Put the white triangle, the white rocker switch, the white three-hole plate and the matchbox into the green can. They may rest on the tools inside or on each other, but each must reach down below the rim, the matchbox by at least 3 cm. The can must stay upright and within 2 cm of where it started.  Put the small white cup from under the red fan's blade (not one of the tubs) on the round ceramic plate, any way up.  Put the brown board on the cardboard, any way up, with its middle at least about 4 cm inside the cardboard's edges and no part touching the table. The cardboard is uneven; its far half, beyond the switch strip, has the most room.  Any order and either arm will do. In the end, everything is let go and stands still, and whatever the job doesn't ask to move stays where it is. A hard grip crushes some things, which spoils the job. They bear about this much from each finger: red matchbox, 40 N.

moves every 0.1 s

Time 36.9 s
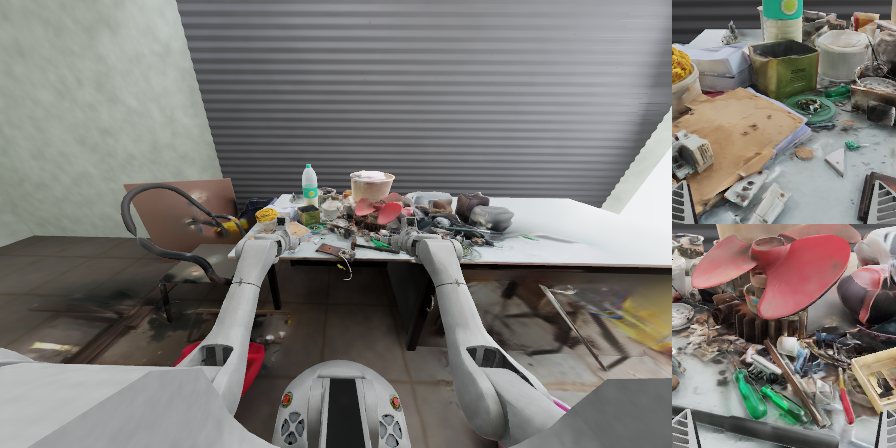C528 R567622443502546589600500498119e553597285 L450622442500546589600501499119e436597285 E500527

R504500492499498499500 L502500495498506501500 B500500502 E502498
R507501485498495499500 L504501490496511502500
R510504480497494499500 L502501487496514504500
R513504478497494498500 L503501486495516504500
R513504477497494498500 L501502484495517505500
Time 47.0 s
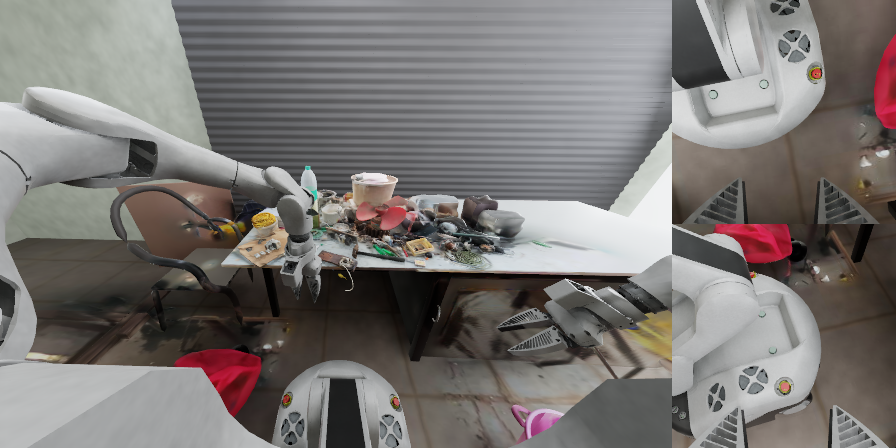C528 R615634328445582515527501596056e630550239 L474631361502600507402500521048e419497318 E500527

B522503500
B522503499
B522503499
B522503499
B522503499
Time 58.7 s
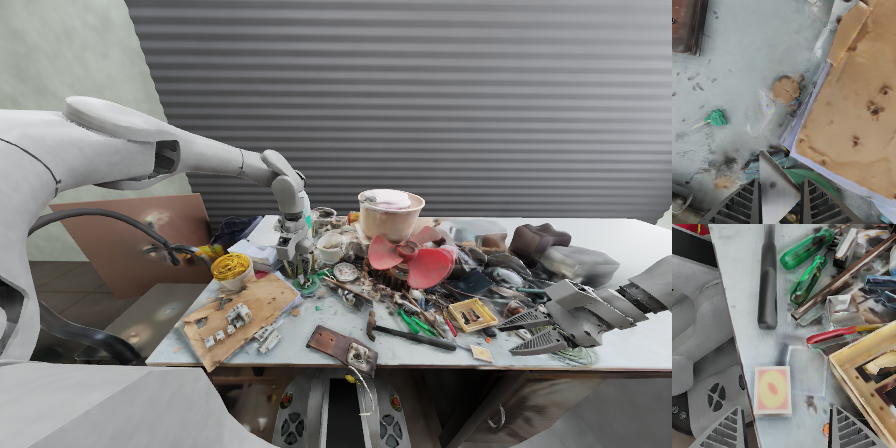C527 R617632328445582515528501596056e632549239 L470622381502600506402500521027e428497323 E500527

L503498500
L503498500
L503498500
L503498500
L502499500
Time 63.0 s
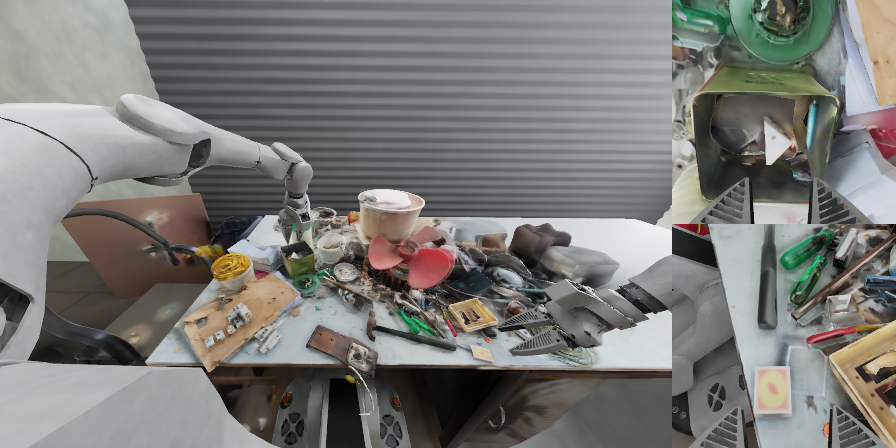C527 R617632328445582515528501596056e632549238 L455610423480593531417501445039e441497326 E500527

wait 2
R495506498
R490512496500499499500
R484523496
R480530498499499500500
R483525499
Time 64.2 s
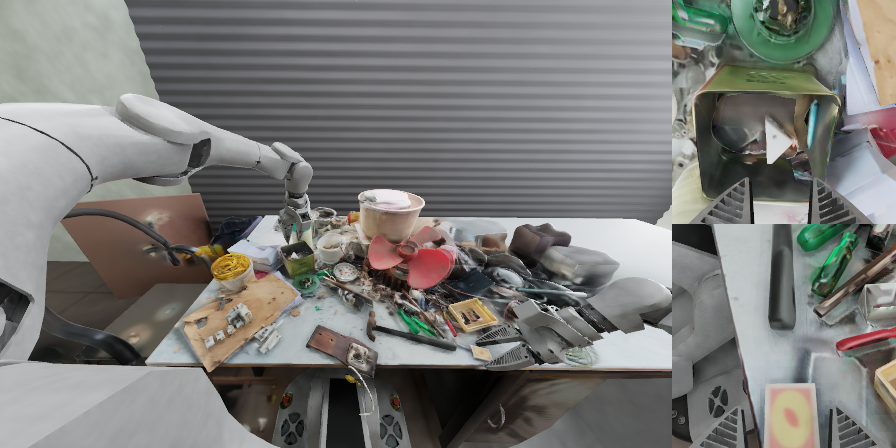C527 R607648327445583514527502596055e631550239 L455609423480593531417501444039e441497326 E500527

R497499506502500500495
R500500500500500500493 B500500500
R500500500500500500493
R500501502501501500493
R499501501500500500493
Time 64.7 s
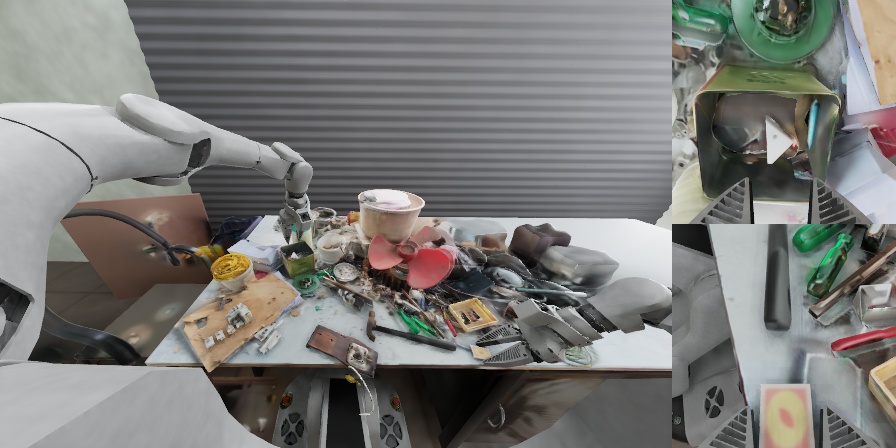C527 R607649328446583515527501596042e631549239 L455609423480593531417501444039e441496326 E500527

R500501499500500500493
R500500500500500500493
R500500500500500500493
R500500500500500500493
R500500500500500500493
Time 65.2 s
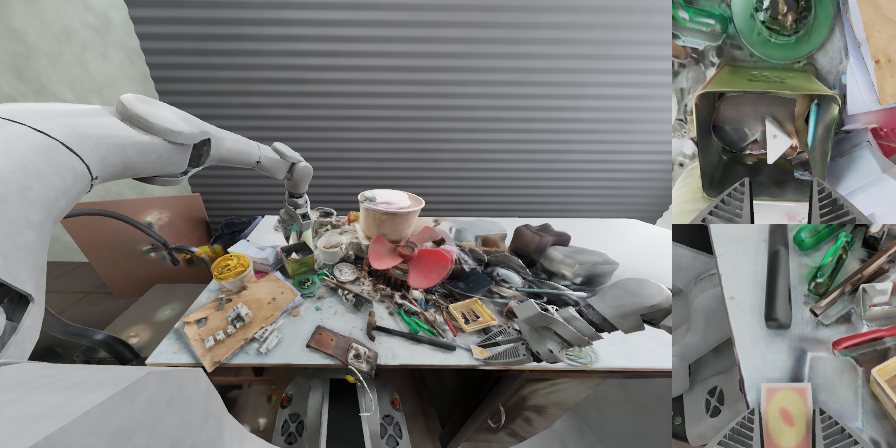C527 R607649328446583515527501596033e631549238 L455609423480593531417501444039e441496326 E500527

R500500500500500500495
R499482501500500500495
R497465502500500500507
R484463505
R471465512
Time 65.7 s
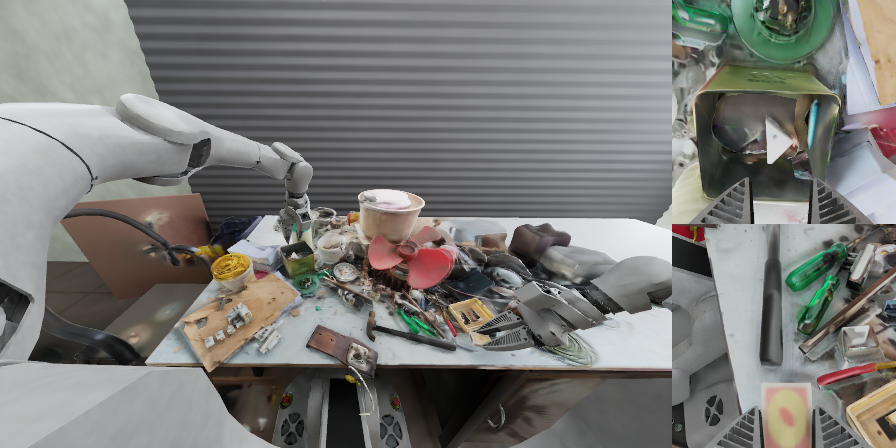C527 R602635332446583515527500596033e631549237 L455609423480593531417501444039e441496326 E500527

R464465518
R462465521
R471473517
R482482513
R491491507
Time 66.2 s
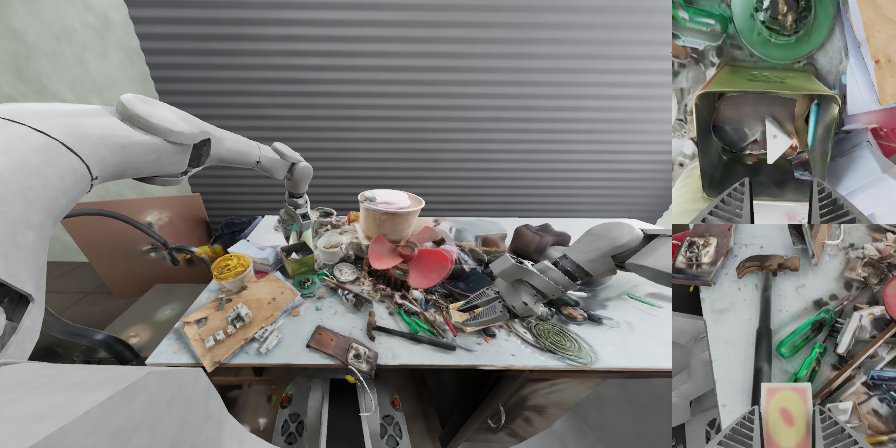C527 R589623339446583514527501596033e632545242 L455609423480593531417501444039e441496326 E500527

R496495504
R499497502
R499497503
R499497502
R500498502
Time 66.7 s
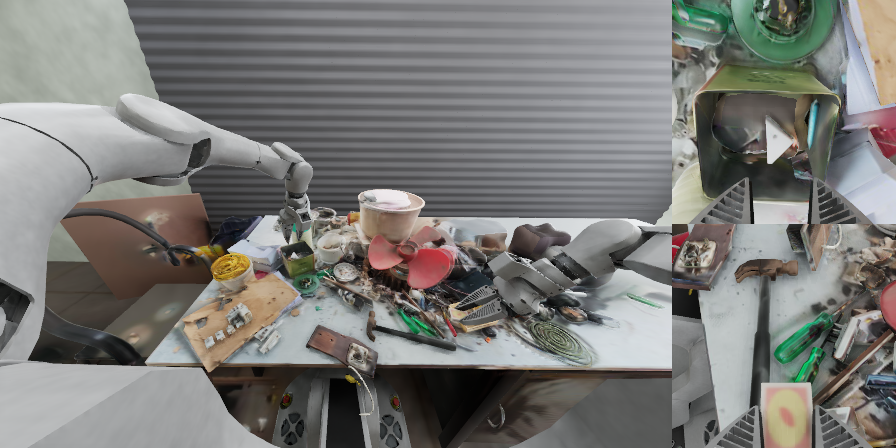C527 R589622339446583514527501596033e632545243 L455609423480593531417501444039e440496325 E500527

hold
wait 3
R487499508500502501500 L500503486499497500500
R474498516501505502500 L501506473499495500500
R470500517500505502500 L500506468499495499500
R470501516500505502500 L499505467499494498500
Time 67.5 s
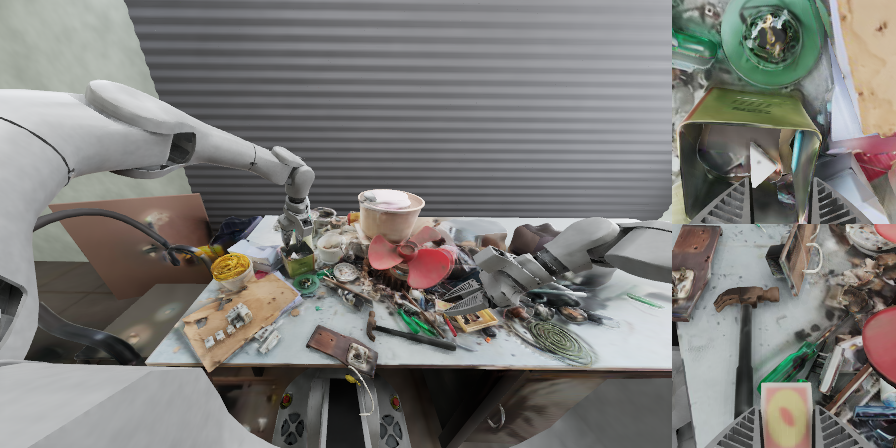C527 R579621347444581520534500594033e633544246 L456612414479593529420501440039e435493323 E500527

R470501517500505501500 L499506465499493499500e487483490
R470501516500505501500 L499506464499494499500e492483490
R471497520501505502500 L502503467500495499508
R470490526503506502500 L502504466499494498508
R471484531505506501500 L501506465499493498505
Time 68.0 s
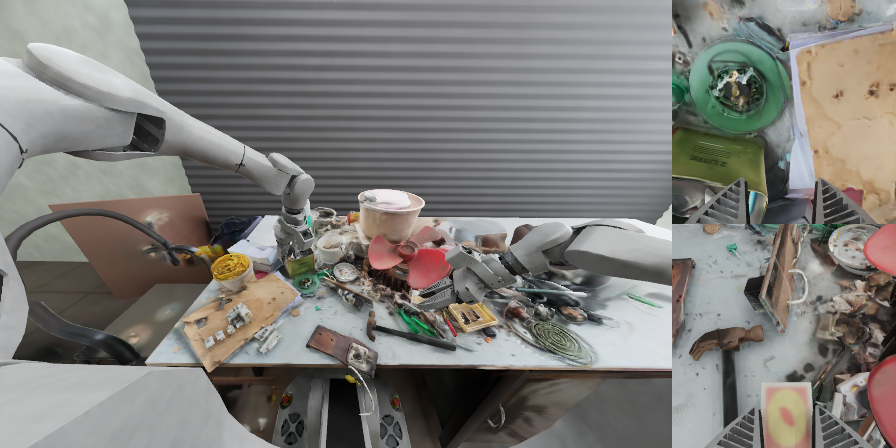C527 R564623354444579525544503590033e632546252 L456615396478594525427501432045e429486319 E500527

R470485529504505501500 L500507465499493499506
R470485530504505502500e494520523 L501507464499494499506e496489493
R469481534505505502500e488535524 L501507465499494499500e497489493
R467483532505505502500 L501504467500494499508
R466489528504506502500 L501506465499494498508
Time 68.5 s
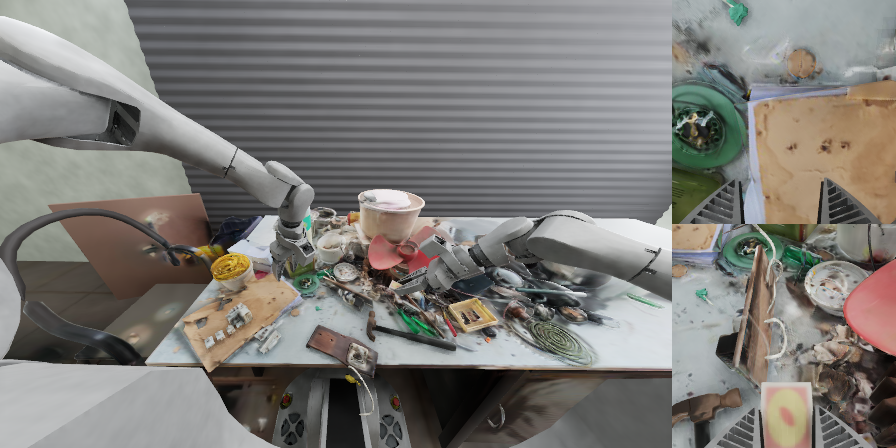C527 R550621367445577533553501585033e628557263 L456618378477595522435501424054e426483316 E500527

R468493524503506502500e477536524 L500507464499494498505
R468494522502505502500e475533525 L500508464499494499509
R466497520501505502500 L500508463499494499509
R468496521502505502500 L501507464499494499505
R467496521502506502500 L501506467499494499509
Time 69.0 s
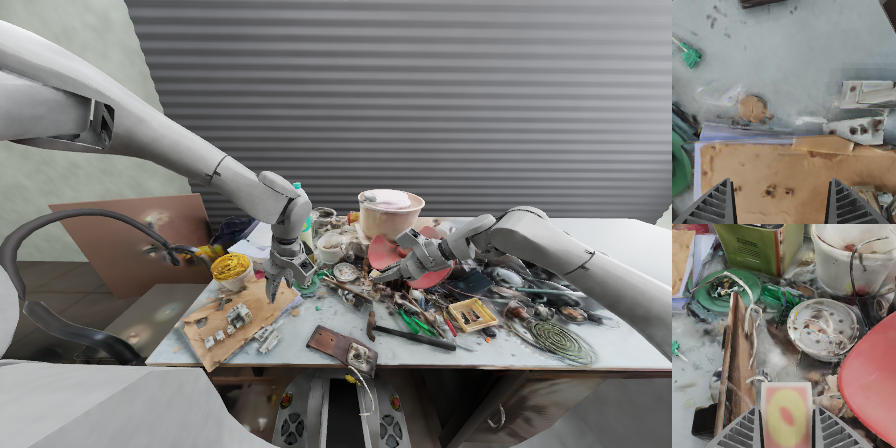C527 R536619377446574540561501580033e617570274 L456622362477595519442502419063e422483315 E500527

R466498520501506502500 L501507469499494499509
R464497518501505502500e473513524 L501507469498495499505
R465497518501505502500e474509523 L501507472498496499508
R468496521501505502500 L501506476499496499507
R467497519501505502500 L501506478499496499500
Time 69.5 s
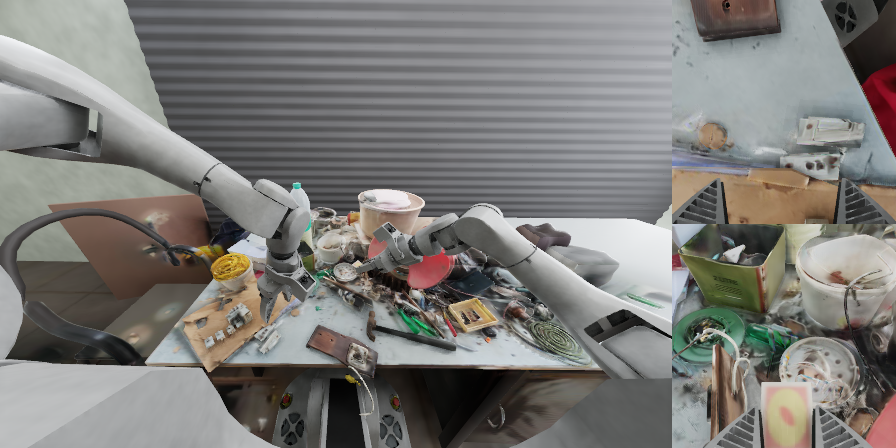C527 R520618390450572549570500571033e602579286 L456624348477596515449501414076e420485315 E500527

R465498518501505502500 L500505480499497499506
R464500517500505502500e468507518 L500505482499497499506
R466500517500505502500e471502517 L500504483499497500500
R468496521502505502500 L500504485499497500505
R465496520502505502500 L500504486499498500505
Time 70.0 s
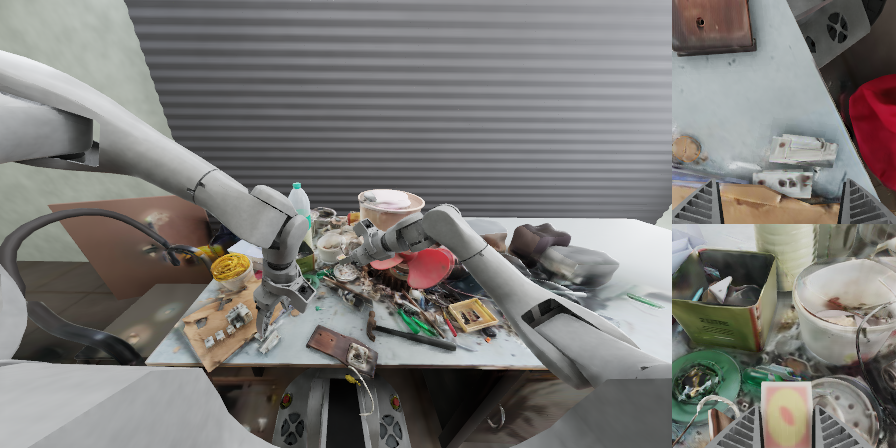C527 R505618400454570555577501564033e585582294 L456626340477596514453501412083e418488315 E500527

R465497519501505501500 L500504487e502499501
R466499519501505501500e471496514 L500503488499498499500e503497500
R465499519501506501500e476494514 L500501492
R469496522502506501500 L499501493
R467495521502505501500 L500501495
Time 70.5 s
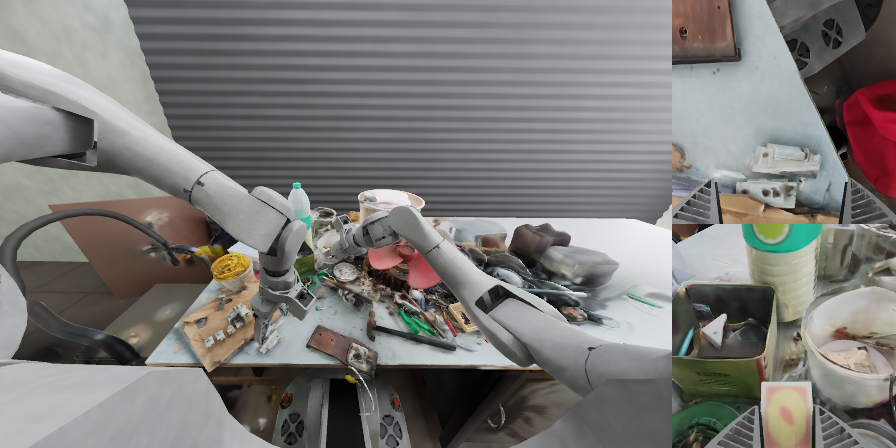C527 R490618411459568560583501555033e570581300 L456627336477597513455501411084e419487315 E500527

R467497521502506501500 L500502496
R466497521501506501500 L500501498
R466498520501505501500e473487511 L500501498e507492500
R466497521502506501500e474485511 L500501498e509490500
R469495522502506501500 L502499502
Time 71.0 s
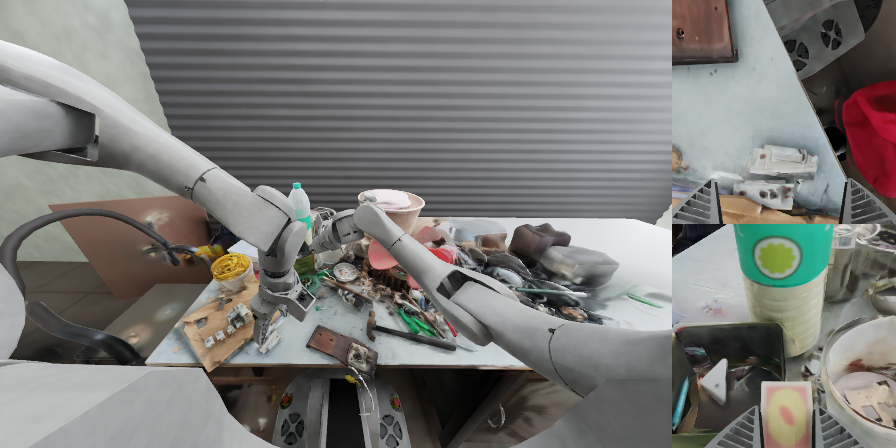C527 R475618422465567566589501546033e555576305 L456627335477597513455501411084e420486315 E500527

R466496520502505501500
R467497521502506500500
R467498520502506500500
R471509517502505500500 Le510490499
R476520515501504500500 Le510489499
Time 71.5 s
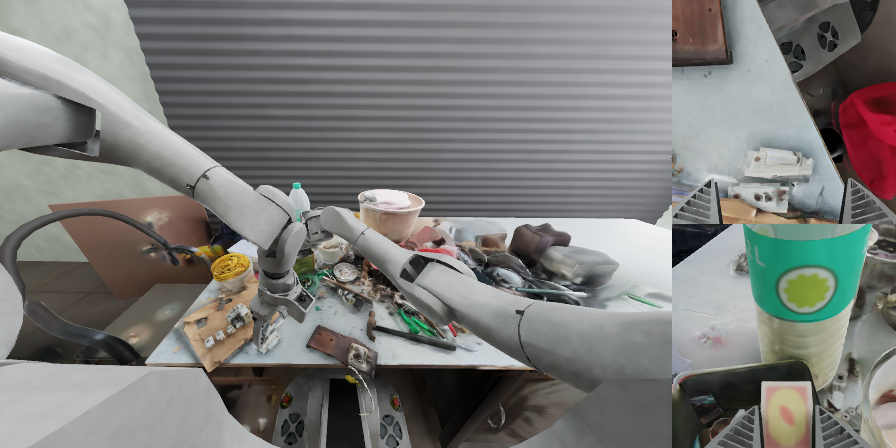C527 R462621432472566570593501537033e538568307 L456627335477597512455500411084e422484315 E500527

R482520511 L501498503
R489515506
R495515503
R499512501 Le509492499
R499508500 Le510490499
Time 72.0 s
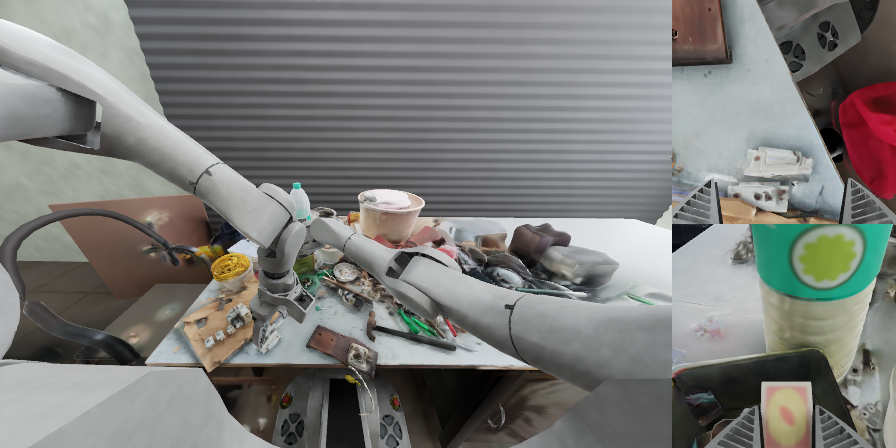C527 R458629434472566570594501535033e532565306 L456627335477597512455500411084e423482315 E500527

R499504499501500500514 L501499503
R499502499501500500514
R500500500501500499510
Le506495500
R503487494e513508502 Le507494499
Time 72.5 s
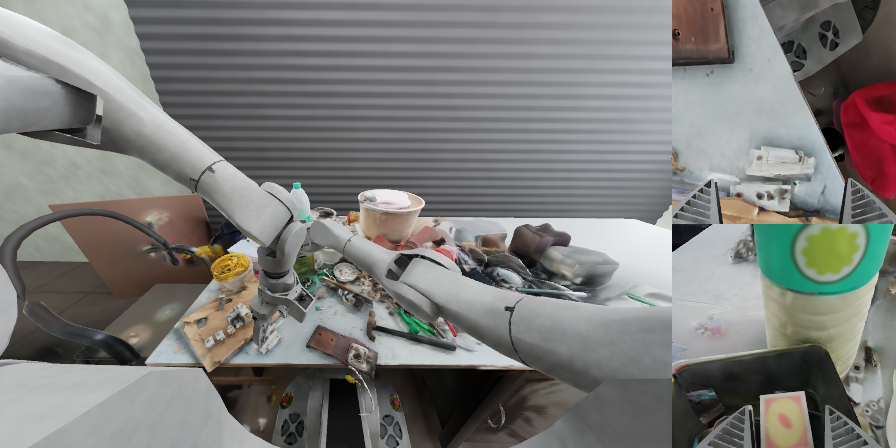C527 R458628433473565571594501535046e533566306 L456627335477597512455500411084e425480315 E500527

R505476488e519512502
R506477487
R504489491
R502491492
R502490492 Le509493499
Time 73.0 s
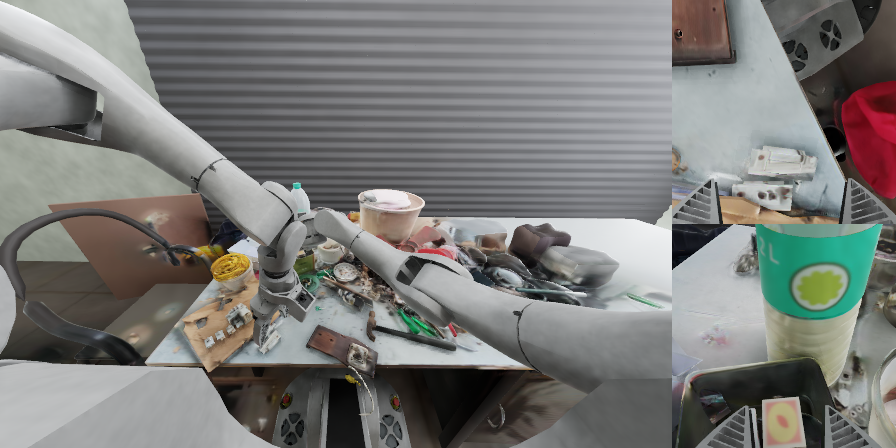C527 R460619429473565571594500535046e538569306 L456627335477597512455500411084e426479314 E500527

R502489492 Le509492499
R502492493 L501498503
R502494494
R501496495
R501496495
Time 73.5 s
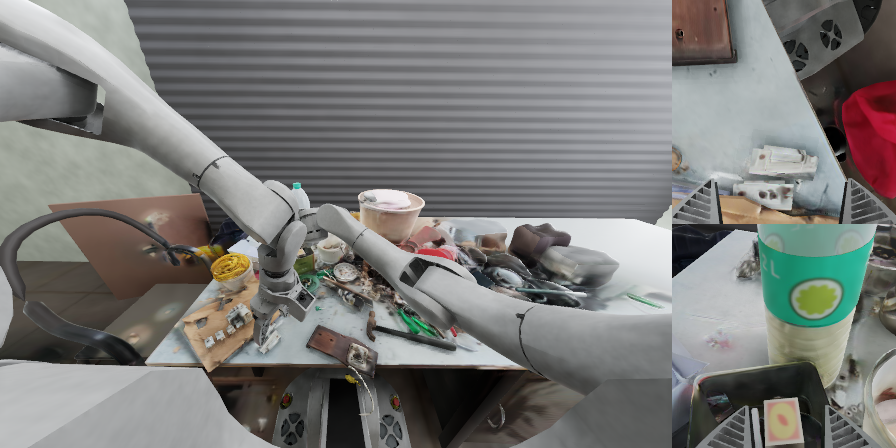C527 R461615426473565571594500535046e539570306 L456627335477597512455501411084e428478314 E500527

R501496495
R501496496 Le508494499
R501496496 Le509494499
R500498497 L501499502
R500501498
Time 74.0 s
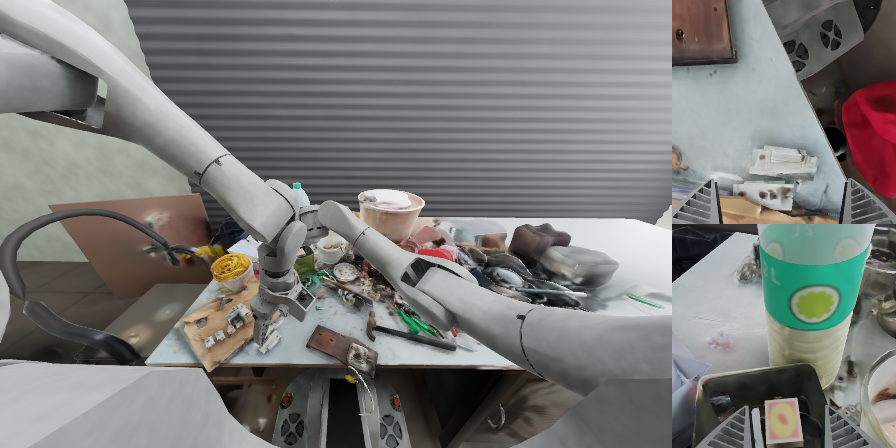C527 R461612425473565571594500535046e540570306 L456627335477597512455501411084e429476313 E500527

R500502499
R500502499
hold
hold
hold
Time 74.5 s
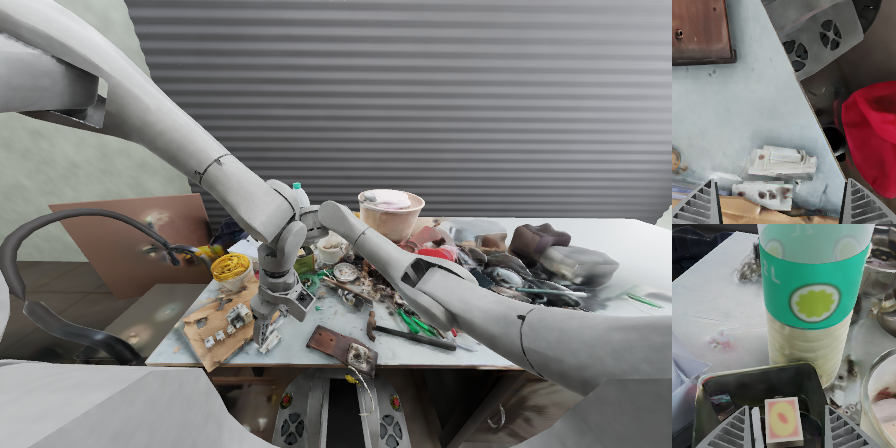C527 R461613425473565571594500535046e540570306 L456627335477597512455501411084e430477314 E500527

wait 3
L497515501500498500500
L494529502
L493526499499498501500
L493526501
L492532504
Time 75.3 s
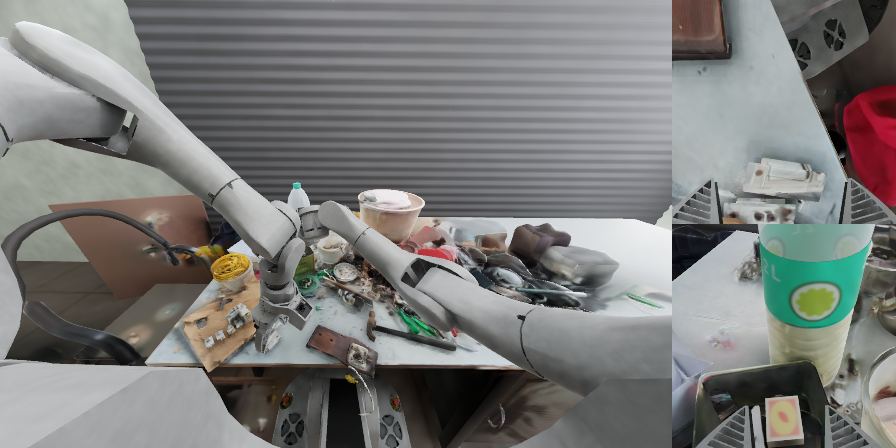C527 R461613425473565571594500535046e540570306 L454639337477597512457501410084e431485319 E500527

L493526501
L497518499
L498515501
L499509500500500500495
L500503500500500500495
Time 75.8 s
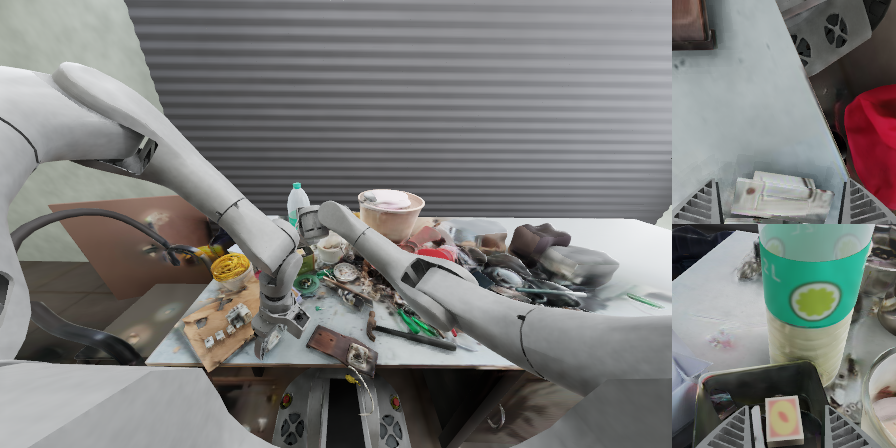C527 R461613425473565571594500535046e540570306 L452646337477597511458500409081e431491322 E500527

L500501500500500500490
L500500500500500500490
L500500500500500500490
L500500500500500500490
L500500500500500500490
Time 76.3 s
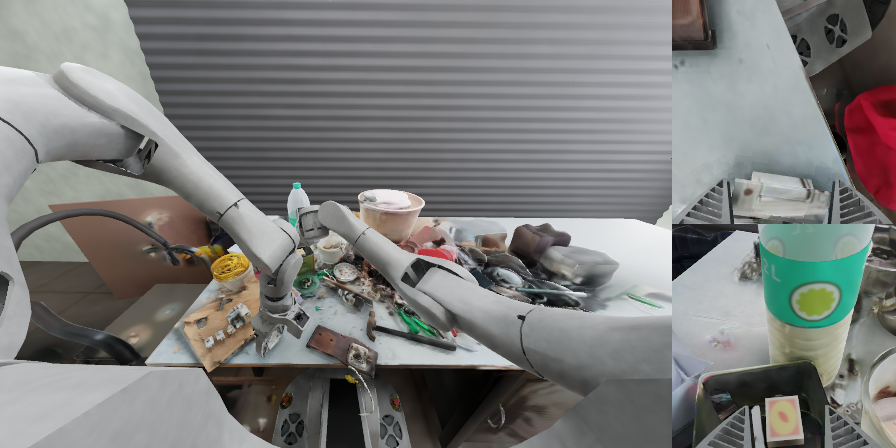C527 R461613425473565571594500535046e540570306 L452646337477597511458500409068e431491322 E500527

L500500500500500500490
L500500500500500500495
L500500500500500500495
L500485500500500500495
L500469500500500500505
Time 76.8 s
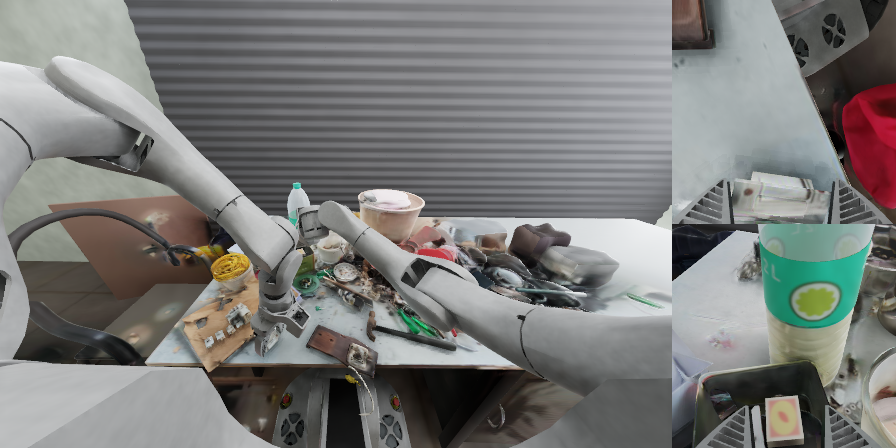C527 R461613425473565571594500535046e540570306 L452643336476597511458500409068e430488320 E500527

L501455502
L502449502
L502449503
L502452503
L502472502
